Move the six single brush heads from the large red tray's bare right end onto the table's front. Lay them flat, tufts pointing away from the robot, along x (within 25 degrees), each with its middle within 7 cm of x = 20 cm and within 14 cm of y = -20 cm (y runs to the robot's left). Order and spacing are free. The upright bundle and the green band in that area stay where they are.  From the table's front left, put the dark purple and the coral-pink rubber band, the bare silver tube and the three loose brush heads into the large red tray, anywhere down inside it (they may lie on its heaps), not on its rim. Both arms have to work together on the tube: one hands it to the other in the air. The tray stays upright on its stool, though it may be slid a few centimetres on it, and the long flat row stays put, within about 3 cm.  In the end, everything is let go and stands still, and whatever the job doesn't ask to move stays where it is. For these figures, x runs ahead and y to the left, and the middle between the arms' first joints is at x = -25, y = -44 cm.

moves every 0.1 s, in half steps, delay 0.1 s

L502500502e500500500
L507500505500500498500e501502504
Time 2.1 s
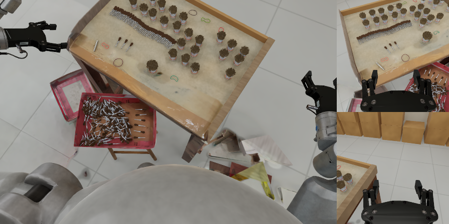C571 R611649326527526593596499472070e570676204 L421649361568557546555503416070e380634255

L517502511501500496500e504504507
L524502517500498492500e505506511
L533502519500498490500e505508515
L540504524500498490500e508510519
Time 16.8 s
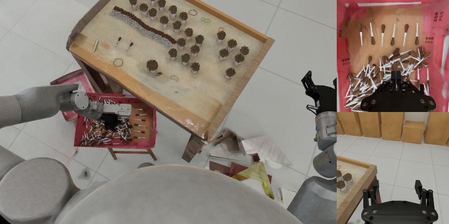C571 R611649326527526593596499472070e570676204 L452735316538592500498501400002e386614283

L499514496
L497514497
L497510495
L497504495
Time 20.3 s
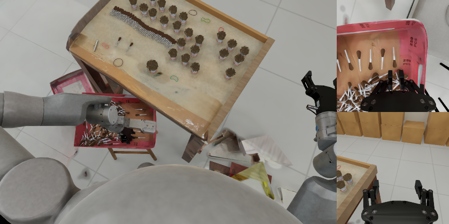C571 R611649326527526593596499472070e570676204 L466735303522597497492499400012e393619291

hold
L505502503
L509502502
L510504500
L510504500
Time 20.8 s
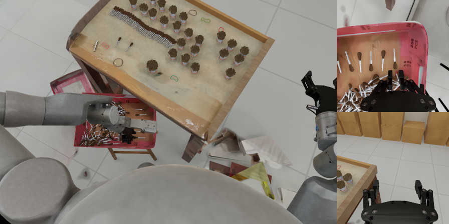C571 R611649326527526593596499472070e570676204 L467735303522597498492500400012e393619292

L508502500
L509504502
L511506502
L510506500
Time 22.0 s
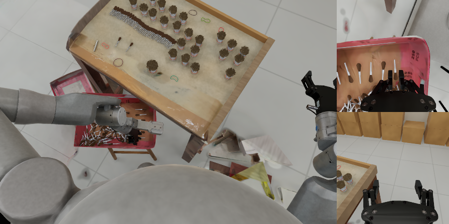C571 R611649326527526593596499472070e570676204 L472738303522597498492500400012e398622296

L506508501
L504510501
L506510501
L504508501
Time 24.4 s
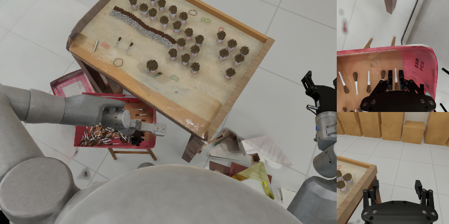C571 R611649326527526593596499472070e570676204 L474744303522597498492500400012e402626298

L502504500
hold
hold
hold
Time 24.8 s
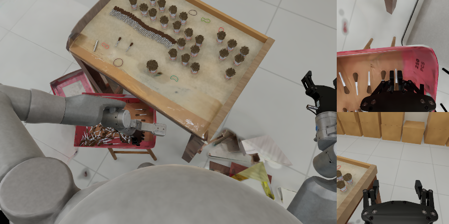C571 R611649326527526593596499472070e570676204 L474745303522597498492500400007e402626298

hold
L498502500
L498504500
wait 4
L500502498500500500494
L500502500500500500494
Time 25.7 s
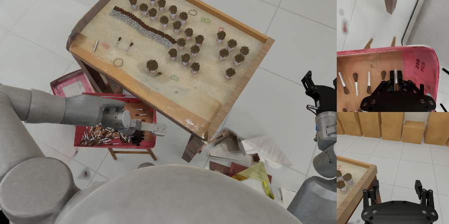C571 R611649326527526593596499472070e570676204 L474745303522597498492500400002e402626298

hold
hold
L498486500
L496472501
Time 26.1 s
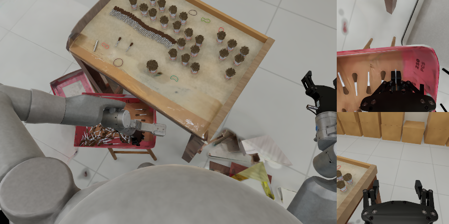C571 R611649326527526593596499472070e570676204 L474745303522597498492500400002e401626298

L492450502
L488438503
L493458506
L499482504
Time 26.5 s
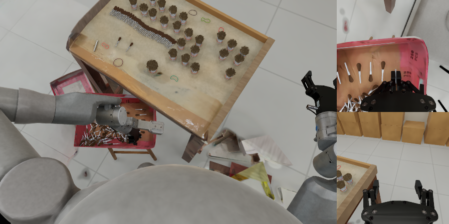C571 R611649326527526593596499472070e570676204 L472737303522598497492499400002e398622296

L502496502
hold
hold
L504486501500508502500
L505476503500516502499
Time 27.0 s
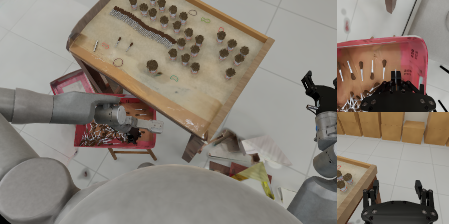C571 R611649326527526593596499472070e570676204 L472735303522598497491499400002e397621295

L510460506501528504499
L510452508501536506500
L515446513505538503500
L513444513505538503500
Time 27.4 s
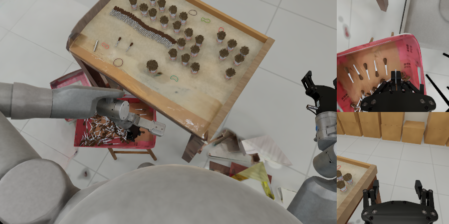C571 R611649326527526593596499472070e570676204 L473728304517598493470499405002e398617297

L511446512505538503500
L511446514505538503499
L509448512504538501500
L509448514506538501499
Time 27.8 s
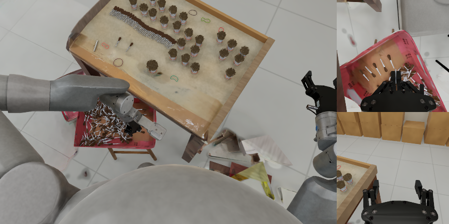C571 R611649326527526593596499472070e570676204 L474716306512599492442500419002e399612298

L507450515506538499499
L507450515504538499499
L503452516504538499499
L504454518505538497499
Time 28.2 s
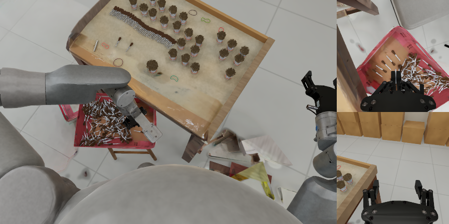C571 R611649326527526593596499472070e570676204 L475708308510599491424502435002e399608299

L505458521503538497499
L505460523502538500500
L507464531504538499499
L507468533502538498500
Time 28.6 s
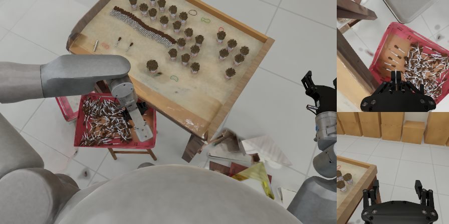C571 R611649326527526593596499472070e570676204 L476699312508599490407504463002e400605299

L508472535500538498499e522470518
L509474539500538500499e529466522
L509478543500538502500
L510482545498536502499
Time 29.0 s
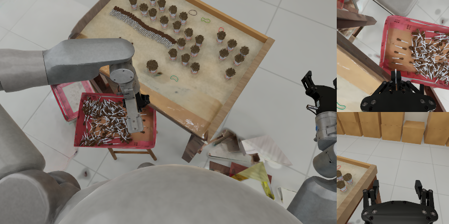C571 R611649326527526593596499472070e570676204 L477694318506599487401504487002e404601302

L510488545497536503499
L511490549497538503499e553468527
L510496547497538503499e559466528
L509498551499538504500
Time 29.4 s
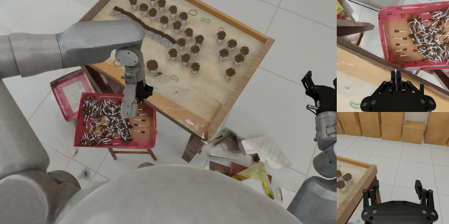C571 R611649326527526593596499472070e570676204 L479692327500599483401503515002e413597307

L507500531500522502500
L507510521500516502500
L507516521498518502500
L507518521498518502500e538500514
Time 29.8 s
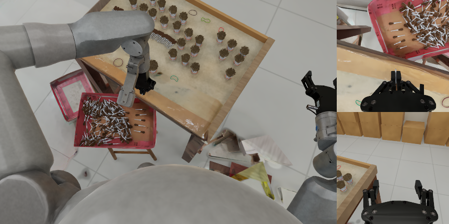C571 R611649326527526593596499472070e570676204 L480693334494598483406500534002e421595311

L506516517498514500500e531498512
L503510512498510502500
L502510508
L500512502
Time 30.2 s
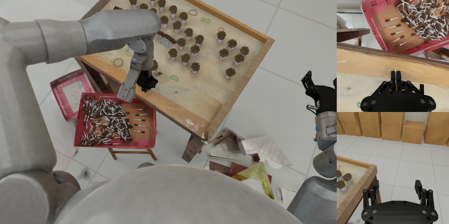C571 R611649326527526593596499472070e570676204 L481695337492598483409500541002e426595313

L500514502
L502512502500502498500
L502512502
L500512500500502500500
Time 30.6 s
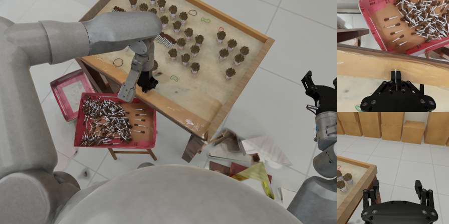C571 R611649326527526593596499472070e570676204 L481698337492598483409500542002e426597313

L500506500
hold
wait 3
L502500500498500500514
L500500500498500500512
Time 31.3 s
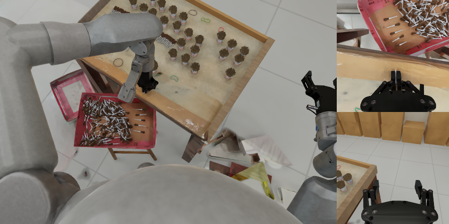C571 R611649326527526593596499472070e570676204 L481699337492598483409500542003e427597314

L498502500500500500509
hold
hold
hold
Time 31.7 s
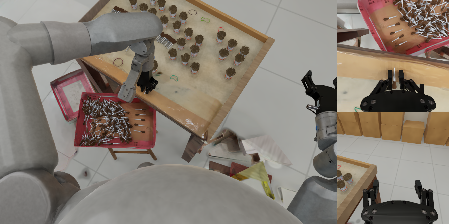C571 R611649326527526593596499472070e570676204 L481699337492598483409500542012e426597313

hold
L495478503502496500500
L487458507502490498500
L468450523507478496500
L452454531512466497500
L446464532512462497500
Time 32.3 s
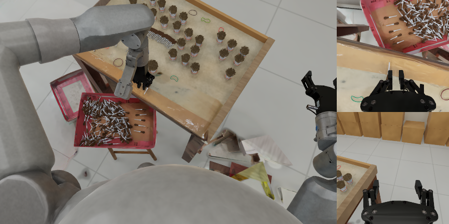C571 R611649326527526593596499472070e570676204 L477692339495599485405500532012e421594311

L446472534511462495500
L447480536512462497500
L449484538512462499500
L452488541512464499500
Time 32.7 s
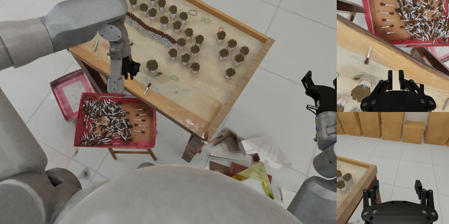C571 R611649326527526593596499472070e570676204 L466687346500600493400501505012e410593305

L453492545512464499500
L452496553511462502500
L453498557511460502500
L456502563509462504500
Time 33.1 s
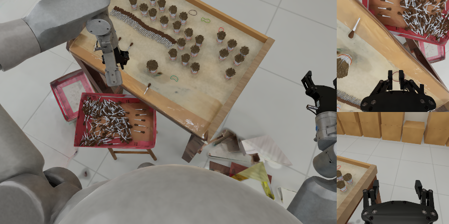C571 R611649326527526593596499472070e570676204 L458685356501600501402501478012e405594302

L458506562509462504500
L476504538505478503500e506512507
L478504538505478503500e508514508
L469506554507468505500
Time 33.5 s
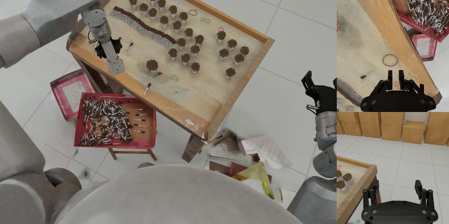C571 R611649326527526593596499472070e570676204 L451686367498600507410501456012e407595304

L476506538505478503500
L478504538503478503500
L475502546505474505500
L476502542505478505500
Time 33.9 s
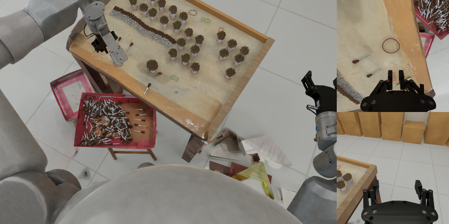C571 R611649326527526593596499472070e570676204 L446687375495599509419501442012e410596306

L480504531503482503500
L482502529503482503500
L483502526503484503500
L488500521501488504500
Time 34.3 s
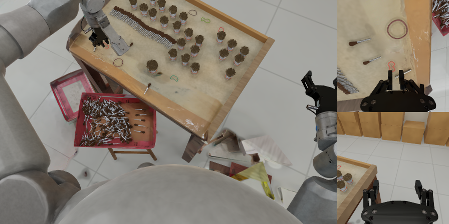C571 R611649326527526593596499472070e570676204 L442688382491599511427501431012e414597308

L489500517501490504500
L493500514502492502500
L494502510500494502500
L494500510500494502500
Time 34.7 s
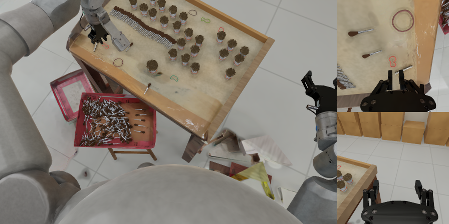C571 R611649326527526593596499472070e570676204 L440688385488599511432500426012e416598310

L494500510500494502500
L492500510502494502500
L494500510502494502500
L497498507
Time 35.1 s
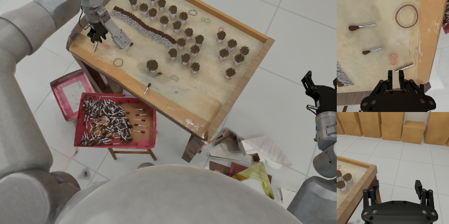C571 R611649326527526593596499472070e570676204 L439688386487599511435500424012e417598310

hold
hold
hold
L495518505500498500514
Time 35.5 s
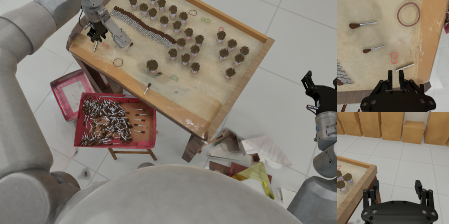C571 R611649326527526593596499472070e570676204 L439688387487598511436500423012e418598311

L492532508500498500514
L491536506498498500510
L493530504
L495524505500498500500
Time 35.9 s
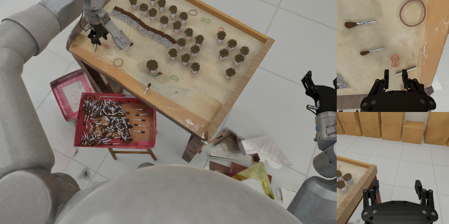C571 R611649326527526593596499472070e570676204 L438693388487599511437500422026e420601312

L497518503
L497514503
L498508502
L500508502
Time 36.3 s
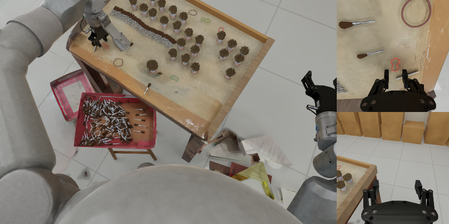C571 R611649326527526593596499472070e570676204 L437697389487599511438500422026e421603312

L500510502
L500512500
L500512500
L500508500
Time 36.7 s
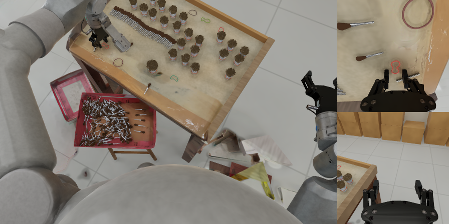C571 R611649326527526593596499472070e570676204 L437698389487599511437500422026e421604312

hold
hold
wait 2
L500504500500498500483
L500508500500498500483
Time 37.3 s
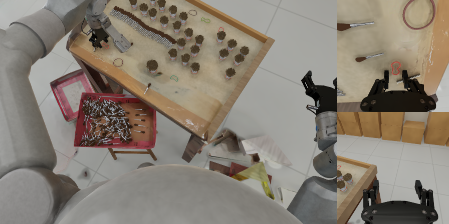C571 R611649326527526593596499472070e570676204 L437699389487599511438500422023e422604313

L502506500500500500488
hold
hold
hold
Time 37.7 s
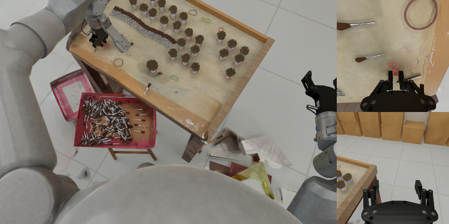C571 R611649326527526593596499472070e570676204 L437699389487598511438500421011e422604313

L502488498
L503474497
L503450495
L505436495
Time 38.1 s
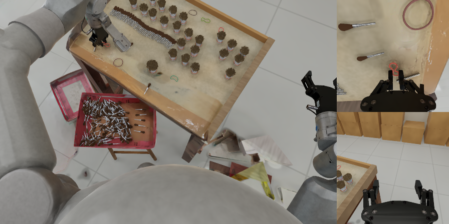C571 R611649326527526593596499472070e570676204 L437695388487599510438500422011e421602312

L504456499
L502482502
hold
hold
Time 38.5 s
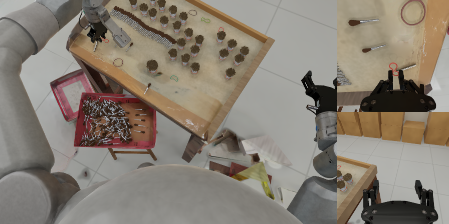C571 R611649326527526593596499472070e570676204 L438690388487599511438501422011e419599311

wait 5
L500500480499494496500
L501502459498490490500
L501502438495488487500
L503502430497486484500
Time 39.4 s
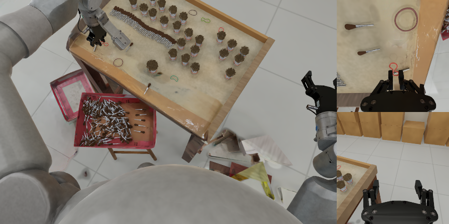C571 R611649326527526593596499472070e570676204 L438690382490599509442502419011e413599308

L503500430497484484500
L503502430496484482500
L503502428496484482500
L501504430497484484500
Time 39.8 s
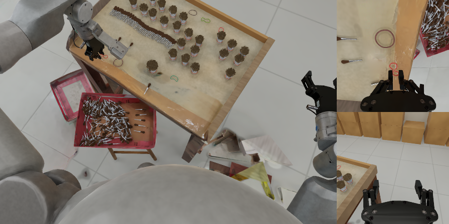C571 R611649326527526593596499472070e570676204 L438691368500600506452505413011e401599300

L501504432497484484500
L501506428497484484500
L501506430497484484500
L504516434497484484500
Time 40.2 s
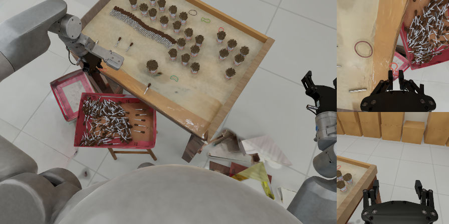C571 R611649326527526593596499472070e570676204 L439692354510599504463507407011e390604288

L504524434494484483500
L504528436494484483500
L506538443495484485500
L509550447493486485500
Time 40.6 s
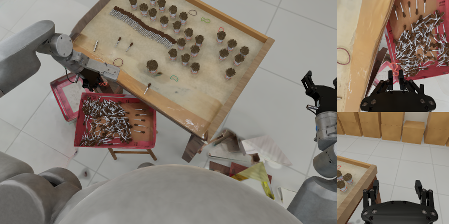C571 R611649326527526593596499472070e570676204 L440697340522598503476508403011e382610277

L507552449491486488500
L509558455491488488500
L512564461493488487500
L508564463494490491500
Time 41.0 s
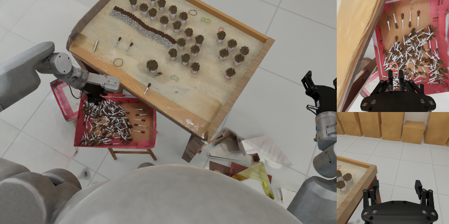C571 R611649326527526593596499472070e570676204 L443707332530595501484505401011e381612273

L505566466492490492500
L508568470492490492500
L504568472494492493500
L503562477495496495500
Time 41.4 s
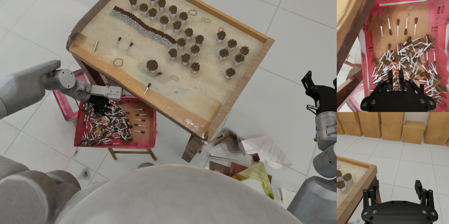C571 R611649326527526593596499472070e570676204 L445720326538593499492503400011e382611276

L498554482495496497500
L497546486498498498500e513510522
L497538486498498498500e506516511
L496536482
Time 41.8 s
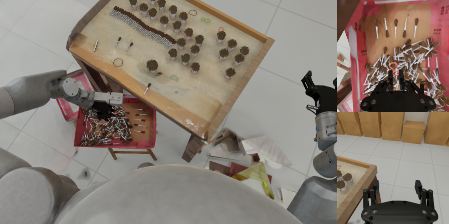C571 R611649326527526593596499472070e570676204 L447729325541591500495502400011e385611282

L494532481496498499500
L501518494
L498516498
L500514500
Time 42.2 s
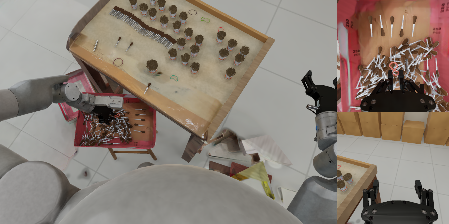C571 R611649326527526593596499472070e570676204 L446733322542591498495500400011e386612284

L498514500
L500514500
L498514498
L500510498
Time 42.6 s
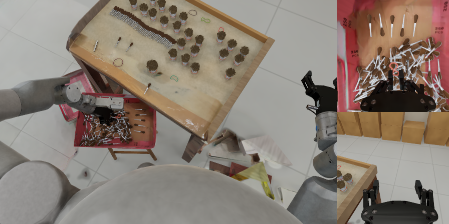C571 R611649326527526593596499472070e570676204 L446736322542591498495500400011e387613285

L498506500
hold
hold
hold
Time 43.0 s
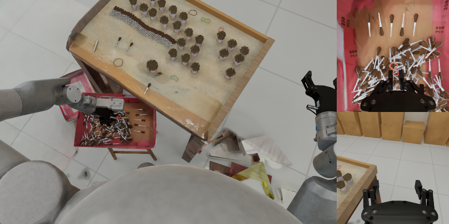C571 R611649326527526593596499472070e570676204 L446736322542591498495500400011e388613286

hold
L500502500500498500514
L500502500500498500514
L500500500498500500510
hold
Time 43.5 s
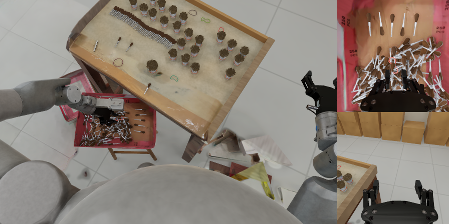C571 R611649326527526593596499472070e570676204 L446737322542591498496499400024e388613286

hold
hold
hold
L502482500
L503464497
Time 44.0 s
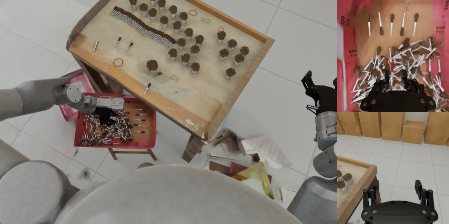C571 R611649326527526593596499472070e570676204 L446736322541591498496499400024e388613286

L529466483501506496500
L551478470501512494500
L543488472501512494500
L536500478501508496500
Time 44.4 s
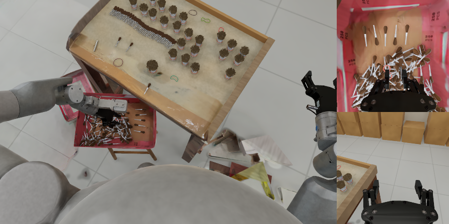C571 R611649326527526593596499472070e570676204 L452731318543590496491499400024e386612284

L533510481499506496500
L531512475497508497500
L524510478498506498500
L518508482500506500500
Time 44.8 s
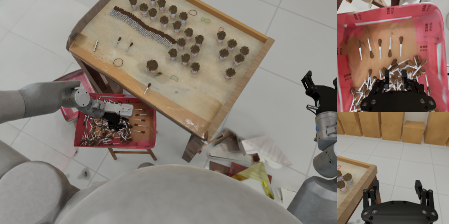C571 R611649326527526593596499472070e570676204 L458732315545589494487500401024e388613286

L515508484
L510506488
L510504488498502498500e500510498
L510504490e500510498
